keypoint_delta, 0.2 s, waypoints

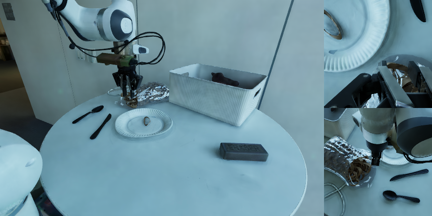R -139 271 682, 1 100 0, -91 1 42, 37. Camera 354, 1 44 90, 100 -3 0

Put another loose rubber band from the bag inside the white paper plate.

R504501488466500516533499485
